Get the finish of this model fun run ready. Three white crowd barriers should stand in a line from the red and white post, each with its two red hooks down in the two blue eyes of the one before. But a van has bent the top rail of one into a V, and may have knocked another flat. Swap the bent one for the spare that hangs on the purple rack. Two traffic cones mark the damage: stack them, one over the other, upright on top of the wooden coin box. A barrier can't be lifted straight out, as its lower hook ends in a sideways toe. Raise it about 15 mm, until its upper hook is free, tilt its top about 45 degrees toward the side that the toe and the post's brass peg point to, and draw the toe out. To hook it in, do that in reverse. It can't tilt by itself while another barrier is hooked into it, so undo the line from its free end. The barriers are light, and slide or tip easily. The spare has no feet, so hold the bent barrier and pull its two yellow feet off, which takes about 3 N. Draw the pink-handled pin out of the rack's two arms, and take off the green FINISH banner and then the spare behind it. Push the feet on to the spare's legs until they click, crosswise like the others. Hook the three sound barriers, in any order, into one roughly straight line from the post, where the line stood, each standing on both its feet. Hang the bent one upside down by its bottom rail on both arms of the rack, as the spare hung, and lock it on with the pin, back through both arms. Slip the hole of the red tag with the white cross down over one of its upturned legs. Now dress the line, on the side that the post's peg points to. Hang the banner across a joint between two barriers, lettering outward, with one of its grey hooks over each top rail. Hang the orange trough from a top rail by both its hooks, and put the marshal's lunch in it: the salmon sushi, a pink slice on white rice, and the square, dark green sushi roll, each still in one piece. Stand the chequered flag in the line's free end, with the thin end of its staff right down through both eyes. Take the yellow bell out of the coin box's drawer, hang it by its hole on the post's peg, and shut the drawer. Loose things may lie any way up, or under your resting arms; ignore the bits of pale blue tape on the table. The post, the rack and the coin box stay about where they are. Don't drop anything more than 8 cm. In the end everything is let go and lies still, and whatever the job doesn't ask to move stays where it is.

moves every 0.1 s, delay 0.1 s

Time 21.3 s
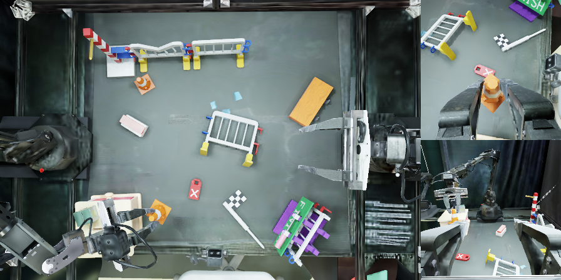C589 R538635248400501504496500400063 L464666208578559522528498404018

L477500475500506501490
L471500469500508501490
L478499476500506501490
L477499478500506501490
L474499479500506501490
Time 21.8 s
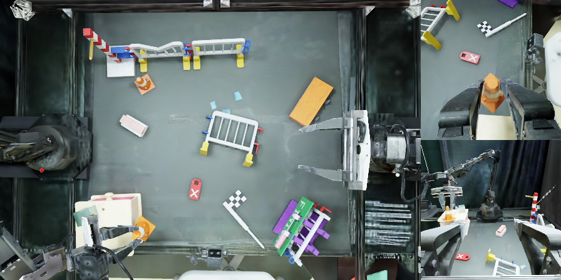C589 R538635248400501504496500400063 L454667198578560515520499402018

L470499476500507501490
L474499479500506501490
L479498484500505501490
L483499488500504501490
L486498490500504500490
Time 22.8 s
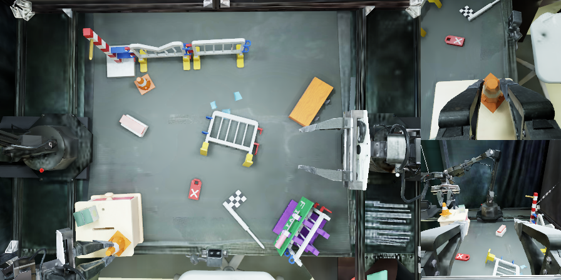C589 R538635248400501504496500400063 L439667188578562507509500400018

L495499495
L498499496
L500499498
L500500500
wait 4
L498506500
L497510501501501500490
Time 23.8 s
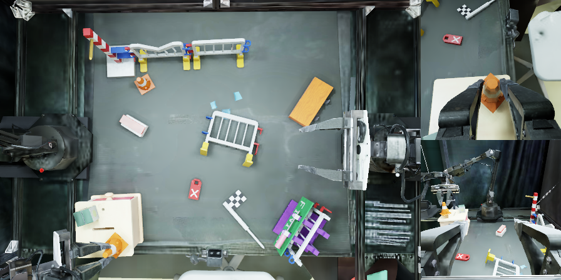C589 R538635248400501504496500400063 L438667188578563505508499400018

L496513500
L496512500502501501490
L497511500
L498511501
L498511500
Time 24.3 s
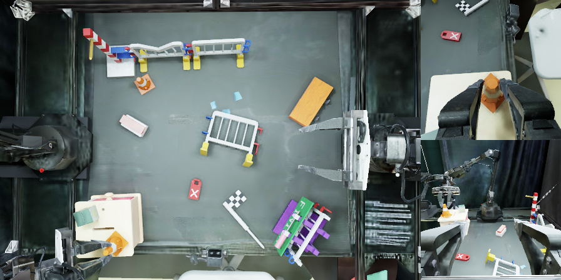C589 R538635248400501504496500400063 L437670188577563505507499400018

L498508500501501500518
L499505500501501500518
L499504500501501500515
L499503501
L499503501
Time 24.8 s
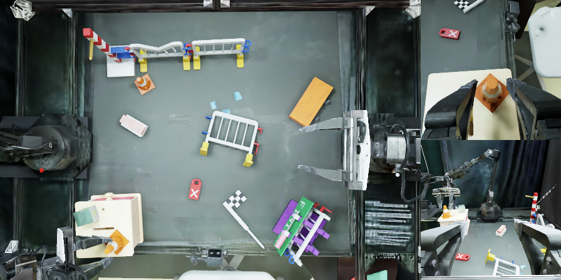C589 R538635248400501504496500400063 L437672188577563504507499400035

L499503501
L499502500
L500501500
L501500500500500500500
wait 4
L489487498499500500500
L478473496498500500500
L491460505498495499508
L509454515498490499508
L524461525499487499505
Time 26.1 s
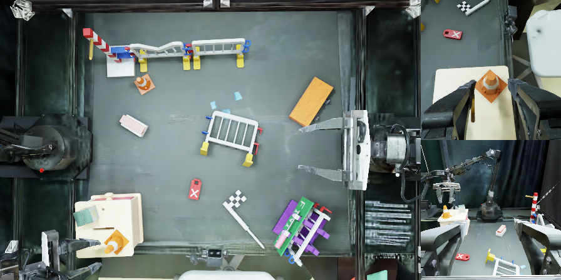C589 R538635248400501504496500400063 L433663188578563506509498400040

L527470528499486499500
L527476527500487499500
L518484517500492499500
L518495519501492499500
L521503524502491499500
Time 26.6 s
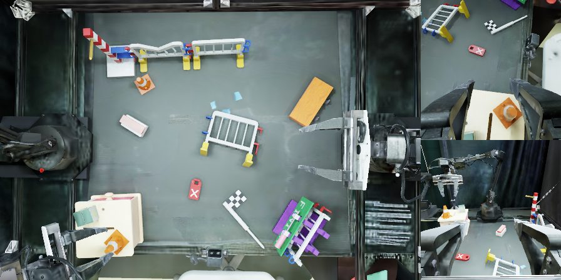C589 R538635248400501504496500400063 L442653199576562519527497404043

L526507531503488499500
L519507525503491499500
L517510525503491499500
L519514528502491499500
L523516534501488499500
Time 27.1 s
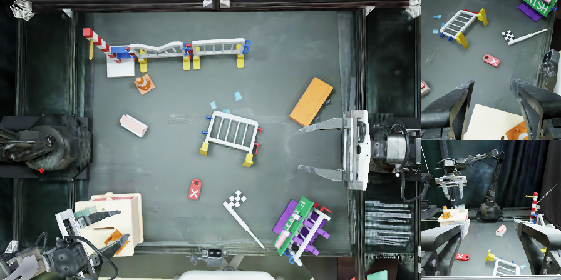C589 R538635248400501504496500400063 L450655210574560531540498408043

L516512524501491499500
L513513524502492500500
L513516528502491500500
L516518537502488499500
L511513526502492500500
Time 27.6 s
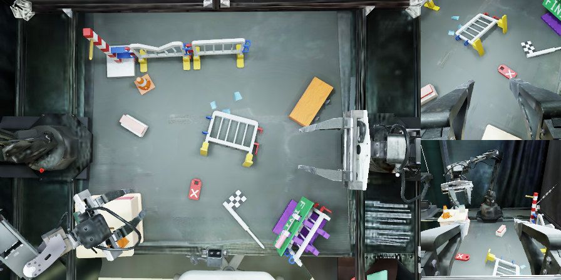C589 R538635248400501504496500400063 L457660222569558542553498415043

L508513527502492500500
L508516531501491500500
L509518539501489500500
L506513528501492501500
L504514527501493501500
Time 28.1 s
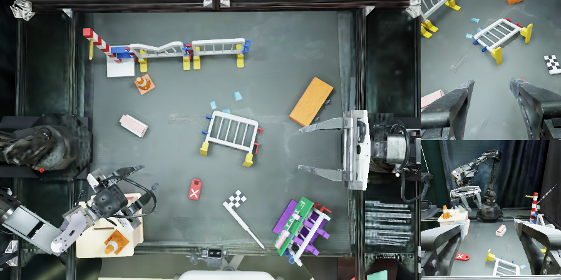C589 R538635248400501504496500400063 L461665235563558552565498424043

L503516532502491501500
L503519539501489500500
L501514529501492501500
L499514528501493501500
L497516532501491501500
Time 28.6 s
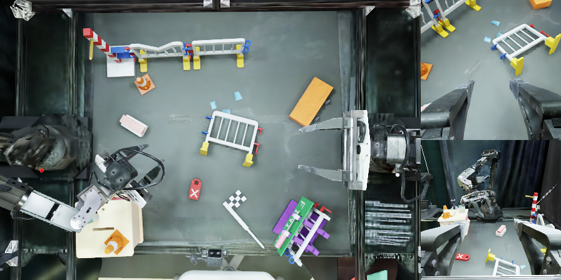C589 R538635248400501504496500400063 L462671247556557559573498432043

L496519539501489501500
L496514528501492502500
L494514528501492502500
L491516532500491502500
L489519539500489502500
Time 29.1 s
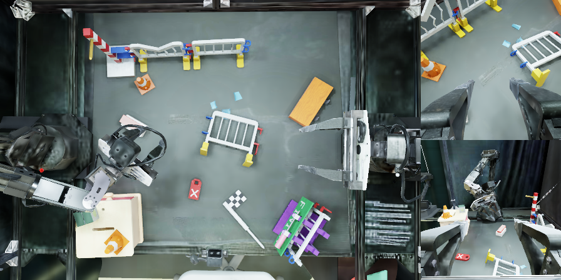C589 R538635248400501504496500400063 L460676259548558566581498442043

L491515528500492502500
L489514526500492502500
L486517529500491502500
L483519536500489502500
L487515526500492502500
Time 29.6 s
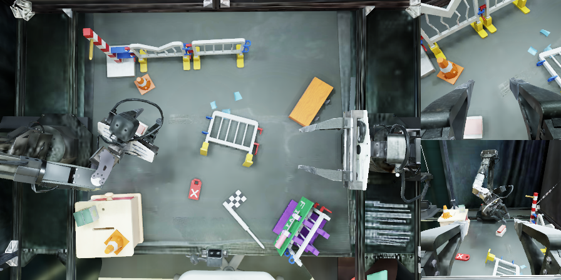C589 R538635248400501504496500400063 L455682272538559571589499454043

L483515525499492502500
L481517525499491502500
L479517528499490502500
L482514523499492502500
L484512518499494502500
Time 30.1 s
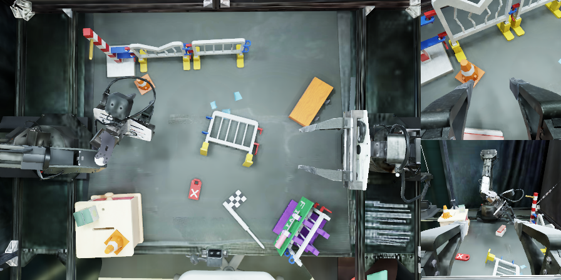C589 R538635248400501504496500400063 L449688283528560575594499466043

L485511514499495502500
L486510513499495502500
L488509510499495502500
L489508509500496502500
L490508507500497502500
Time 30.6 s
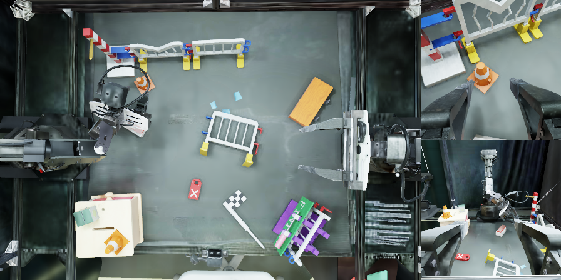C589 R538635248400501504496500400063 L444690288522562575596499472043

L491508507500497502500
L492507506500497502500
L493505504
L494504503
L497502501
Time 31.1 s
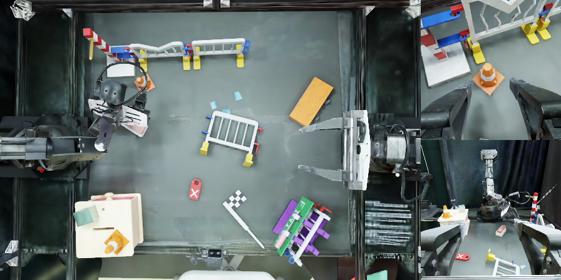C589 R538635248400501504496500400063 L443692290520562576597499475043

L498502501500500500500
hold
L498502501
L497502500
L496502501
L496502501
L496502501
L497502501
L497502501
L497502501
L496502501
L497502501
L497502501
L497502501
L498502501
L497502501
L497502501
L497502501
L498502501
L497502501
L498501501
L498502501
L498501501
L498501501
L498501501
L498501501
L501507509500498501500
L503512517
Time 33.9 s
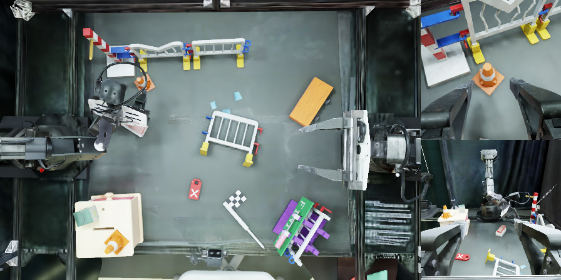C589 R538635248400501504496500400063 L443692290521562576597499475043

L504515521
L506514520
L507511515
L506509512
L506505507
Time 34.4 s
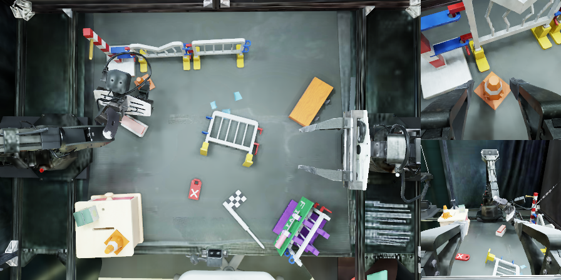C589 R538635248400501504496500400063 L443698297518562576597500476043

L505501504
L503499501500500499460
L501500500500500500460
L504482499500500499471
L509463497501501497482
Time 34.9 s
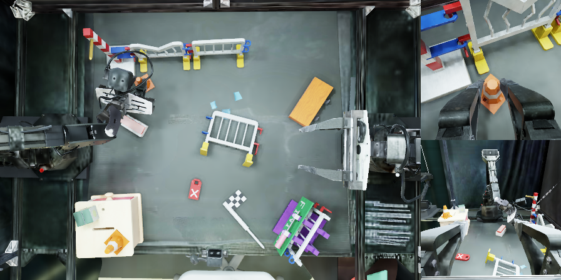C589 R538635248400501504496500400063 L443699298518562576597501476018

L523456484502506496482
L534459471502510496482
L535468463502513497490
L531474465502511497490
L527477466502510497490
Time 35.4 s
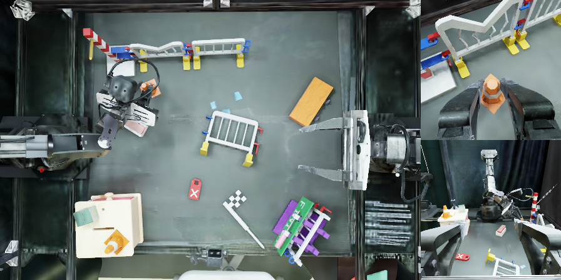C589 R538635248400501504496500400063 L453685290529560575593499464018

L520484476501508498490
L518483475501508498490
L518482472501508498490
L521479463501511498490
L516483472501508498490
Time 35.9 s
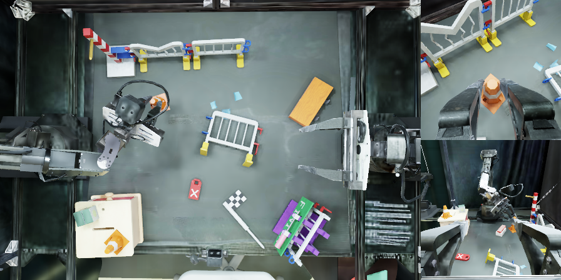C589 R538635248400501504496500400063 L460679278539558572588499453018

L514484471500508498490
L514483467500509499490
L515482460501511499490
L512486470501508499490
L509485471500507499490
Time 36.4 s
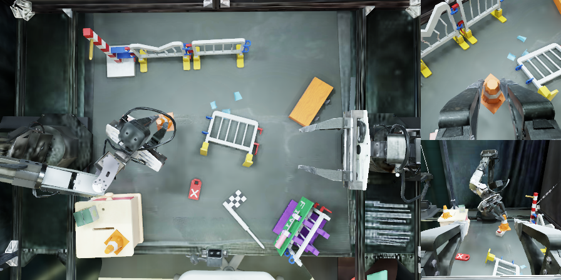C589 R538635248400501504496500400063 L466673265549556567581500441018

L508482468500508499490
L509480459500511498490
L507484469500508498490
L504484469499508499490
L503481466499509499490
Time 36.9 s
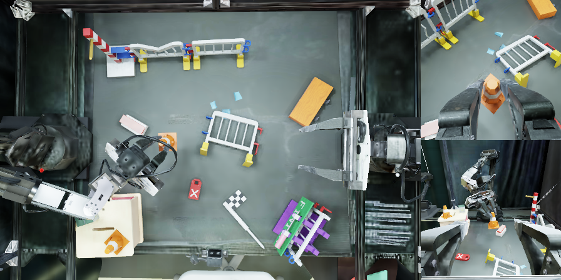C589 R538635248400501504496500400063 L468668253556556561574500432018

L502478458499511499490
L502483468499508499490
L499484469499508499490
L497482466499509499490
L496479458499511499490
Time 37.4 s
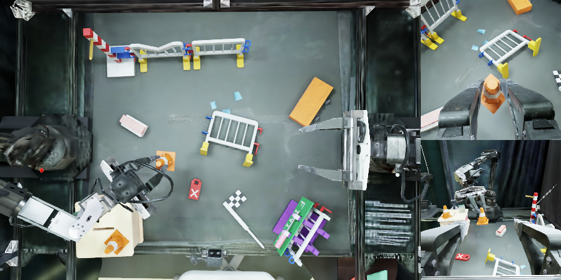C589 R538635248400501504496500400063 L468663240563556554565500424018

L497483468499508499490
L495484470498508499490
L492482466498509499490
L489479459498512500490
L492483468498509500490
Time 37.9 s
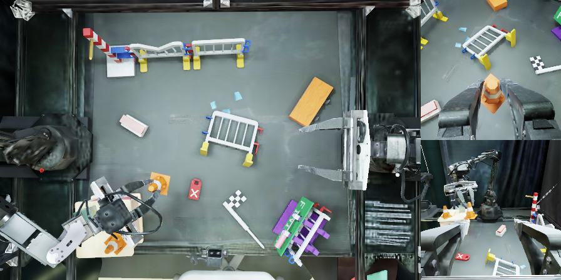C589 R538635248400501504496500400063 L465658226569557544554500416018

L489483471498508499490
L486481470498509499490
L482477463497512500490
L487481471497509500490
L485486472498509500490
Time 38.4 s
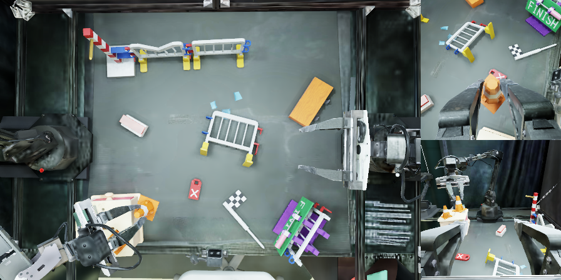C589 R538635248400501504496500400063 L459652214574558533542499409018

L481489469499511501490
L476489463500513502490
L483491472499510501490
L482493473499510501490
L478495472499511501490
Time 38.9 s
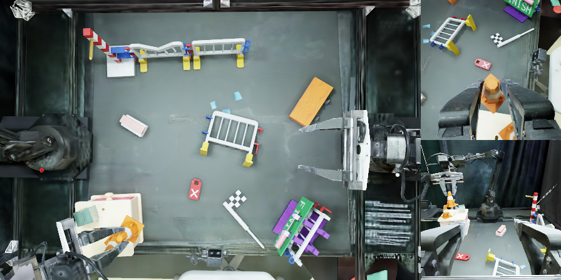C589 R538635248400501504496500400063 L452649203577560523528500404018

L474495468499512501490
L478495473499510501490
L483498479499508501490
L485501483499507501490
L486501485500506501490
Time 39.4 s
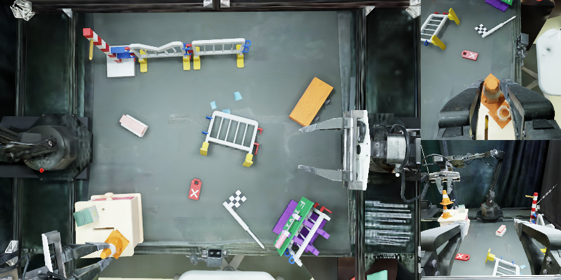C589 R538635248400501504496500400063 L443649194578561513516500401018

L487502487500505501490
L490503490500505501490
L491503492500504501490
L492503493500503500490
L491503493500503500490
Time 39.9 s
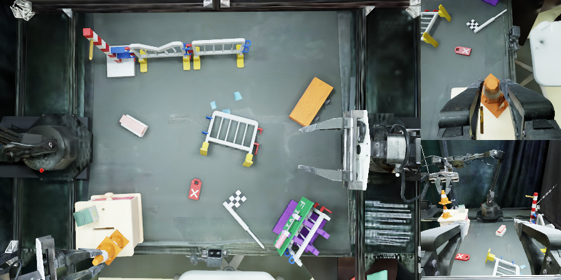C589 R538635248400501504496500400063 L439650190578562508509501400018

L493502494
L496502495
L498502497
L499500498
L500498497
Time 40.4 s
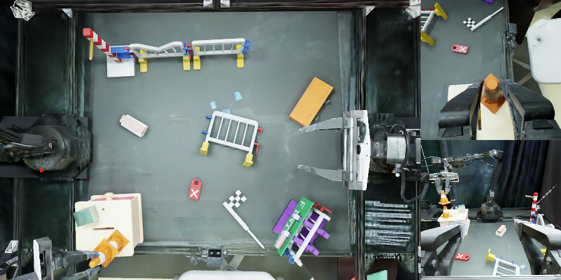C589 R538635248400501504496500400063 L437651189578562506508501400018

L500497498
L500497497
L500498497
L500498497
L500498497
L500498497
L500497497
L500498497
L500498497
L500498497
L499498497
L500498497
L500498497
L500498497
L500498497
L500498497
L500498497
L500498497
L499498497
L500498497
L500498497
L500498497
L500498497
L500498497
L500498498
L498505497
L497514496
L497520496
L498522497
L499522498
L499521498
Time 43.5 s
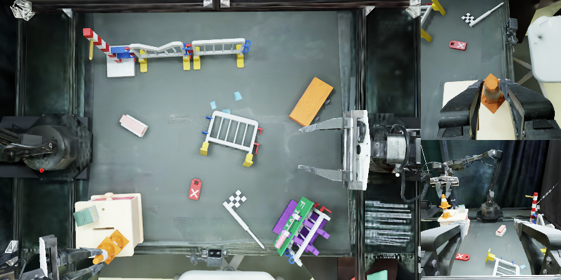C589 R538635248400501504496500400063 L437657188578562507508500400018

L499515499
L499513499501502500490
L499512499
L499511499
L499508499
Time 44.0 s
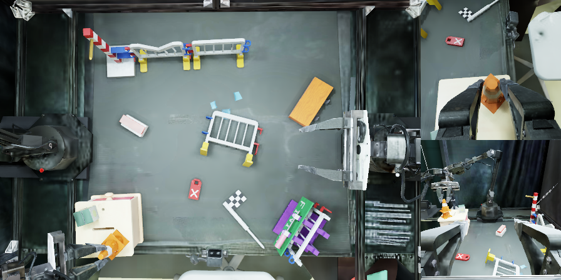C589 R538635248400501504496500400063 L437664188578563506507501400018

L499508499
L499509499
L499509499
L499506499500501500518
L499503499500501500518
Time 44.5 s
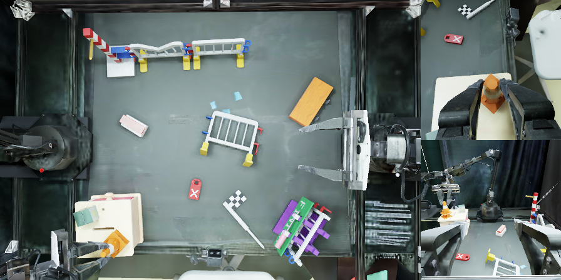C589 R538635248400501504496500400063 L437667188578563506507501400019

L499502500500500500515
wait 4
L500500500
L501499499
L501498499
L501498499
L501498498
L501498499
L501498499
L501498499
L501498498
L501498498
L501498498
L501497498
L501497498
L501498499
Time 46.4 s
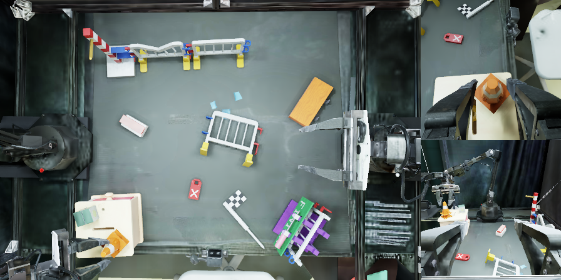C589 R538635248400501504496500400063 L437667188578563506507501400035

L501497498
L501498499
L501497499
L501497498
L501498499
L501497498
L501497498
L501497499
L501498499
L501497498
L501498499
L501497498
L501497499
R492498507502502496469 L493489496498500500500
R484496513503505492469 L485480495497500500500
R477497520504506488481 L479475494496501500500
R475499522504507486500 L477475494497501500500
R473502527505507484500 L485483496
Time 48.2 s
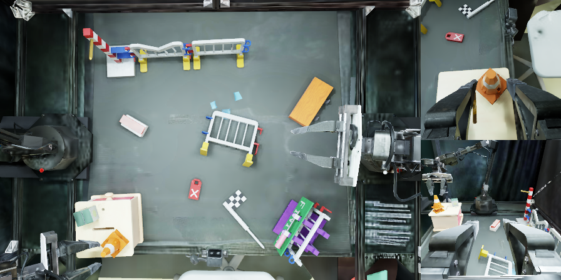C589 R532636252401512509492505400033 L432663188578562505507500400035

R472503529505507482500 L494489497
R480502522504505487500 L499493497
R481502523503504487500 L501497498499500501500
R478503527504504485500 L501500500500500501500
R483502522502503488500
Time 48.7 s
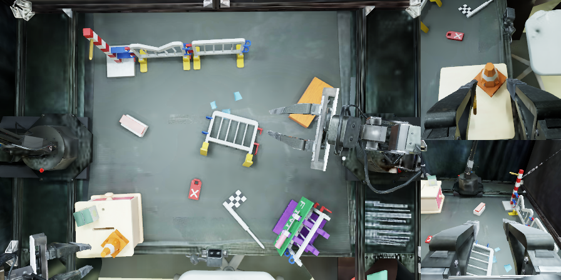C589 R522640263408535518486515402032 L429660187578562505507500400035

R484503525501504488500 L502499499
R483504529501504486500
R486503525501503488500
R488504527501502487500
R487506530500502485500
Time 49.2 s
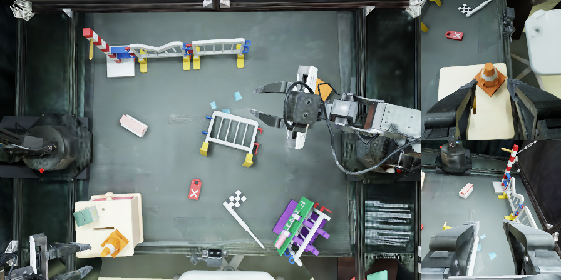C589 R515645274419554523486521403032 L429661187578563505506499400035

R489504527500502488500
R491505528499502488500
R491506530499501487500
R493504528498501489500
R495506529497501488500 L500498499
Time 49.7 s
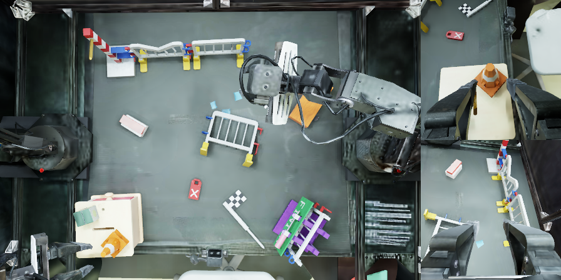C589 R510653287436573524490523403032 L429661187578563505506500400035

R495508532497500487500 L500498499
R497506528497500489500
R500507529496500489500
R501508532496499488500
R502507529496499489500
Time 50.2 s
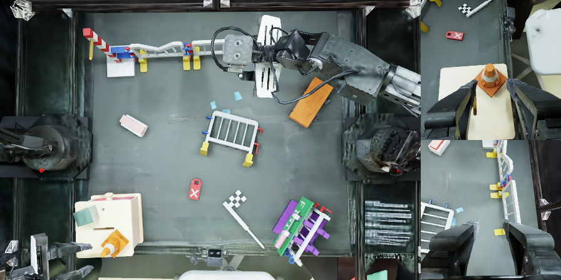C589 R509661299451585519496519402032 L429661187578563505506500400035

R504508529495499489500
R505507527494498490500
R506506527494498491500
R505500519496499495500
R505497514497499497500
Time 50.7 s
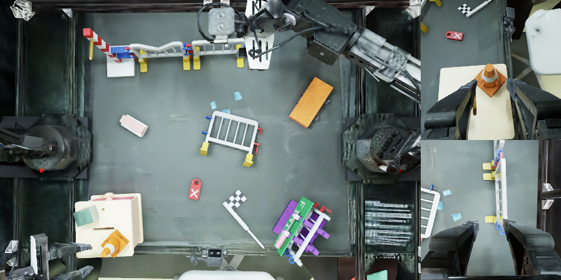C589 R511671310469595509501510401032 L429660187578563505506500400035

R504496512498499498500
R504495512498499498500
R504495511498499498500
R503493509
R503493508499500500500
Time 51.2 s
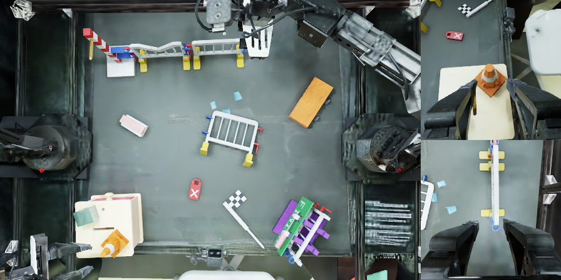C589 R513675315475597504504505400032 L429660187578563505506500400035

R502492508499499500500
R502490506
R501488504
R500488502
R500488501501500502500
